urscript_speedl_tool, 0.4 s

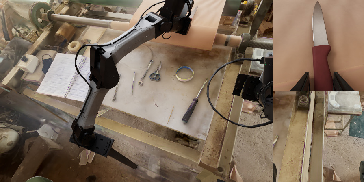R 289 504 292, 27 68 68, 93 -1 -37, 98. L 115 510 653, 47 58 67, 81 2 -59, 29. Camera 700, -18 83 53, 98 21 0

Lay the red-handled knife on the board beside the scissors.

speedl(in_tool([0.000, 0.000, 0.000, 0.00, 0.00, 0.00]), a=5) # right
rq_move(0) # right
speedl(in_tool([0.003, -0.002, 0.001, 0.00, 0.03, 0.00]), a=5) # left
rq_move(221) # left
